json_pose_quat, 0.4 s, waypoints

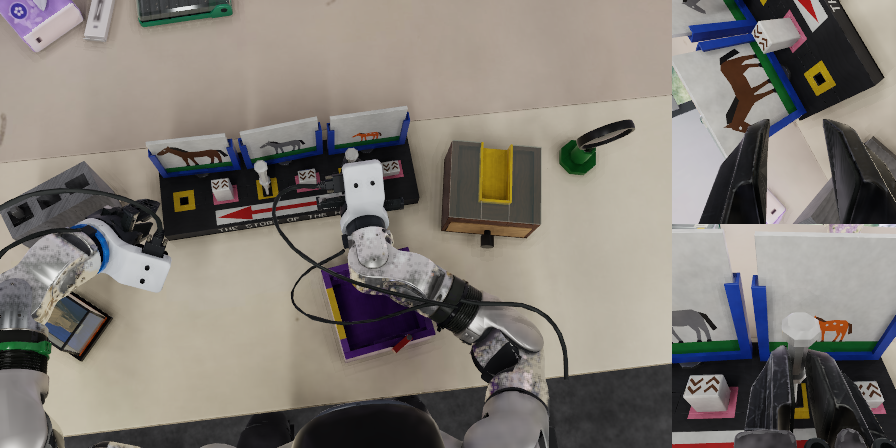R 402 -41 95, 94 4 -35, 5 -100 0, 10. L 343 227 135, 52 -42 -74, -58 47 -67, 30. Camera 70 17 958, 28 -3 -96, -11 -99 0
{"right": {"position": [0.402, -0.041, 0.095], "rotation": [0.015, -0.820, -0.018, -0.572], "gripper": 0.010}, "left": {"position": [0.343, 0.227, 0.135], "rotation": [0.155, -0.401, 0.843, -0.322], "gripper": 0.030}}

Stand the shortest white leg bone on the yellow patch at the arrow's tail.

{"right": {"position": [0.403, -0.041, 0.097], "rotation": [0.013, -0.818, -0.017, -0.576], "gripper": 0.000}, "left": {"position": [0.345, 0.278, 0.143], "rotation": [0.253, -0.350, 0.882, -0.186], "gripper": 0.031}}
